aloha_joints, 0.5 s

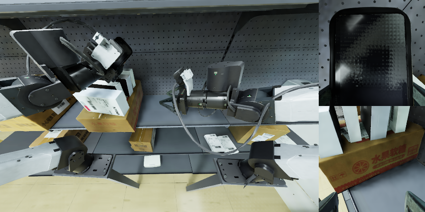R joints 50 62 28 17 -15 -3, 197 -9 191, 39 87 -30, 91 -42 -4, 65. L joints -31 43 32 10 -21 47, 297 203 305, 99 -17 -2, -13 -66 -74, 71. Camera -79 3 417, 71 4 -70, 4 -100 -2
[-0.538, 0.746, 0.552, 0.175, -0.372, 0.819, 0.72, 0.865, 1.081, 0.481, 0.290, -0.268, -0.050, 0.67]

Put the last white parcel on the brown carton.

[-0.861, 0.919, 0.661, 0.220, -0.798, 0.598, 0.50, 0.701, 0.863, 0.399, 0.109, -0.325, -0.097, 0.67]
